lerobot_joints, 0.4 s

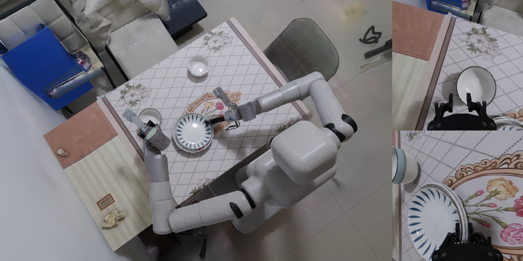R joints 51 28 -86 -106 125 -2 -49, 373 71 43, 38 51 -77, 0 -84 -55, 17. L joints -46 66 47 -101 -126 38 64, 509 358 147, 53 9 -84, 27 -96 7, 28. Camera 126 336 1497, 17 -12 -98, -58 -81 0
{"right_j1.pos": 50.9, "right_j2.pos": 27.5, "right_j3.pos": -86.4, "right_j4.pos": -105.9, "right_j5.pos": 124.5, "right_j6.pos": -2.1, "right_j7.pos": -49.0, "right_grip.pos": 24, "left_j1.pos": -45.6, "left_j2.pos": 65.8, "left_j3.pos": 46.7, "left_j4.pos": -101.1, "left_j5.pos": -126.5, "left_j6.pos": 37.8, "left_j7.pos": 64.0, "left_grip.pos": 39}

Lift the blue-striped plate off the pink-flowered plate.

{"right_j1.pos": 50.9, "right_j2.pos": 27.5, "right_j3.pos": -86.4, "right_j4.pos": -105.9, "right_j5.pos": 124.5, "right_j6.pos": -2.1, "right_j7.pos": -49.0, "right_grip.pos": 0, "left_j1.pos": -48.4, "left_j2.pos": 67.2, "left_j3.pos": 49.6, "left_j4.pos": -102.2, "left_j5.pos": -128.3, "left_j6.pos": 36.8, "left_j7.pos": 64.2, "left_grip.pos": 41}
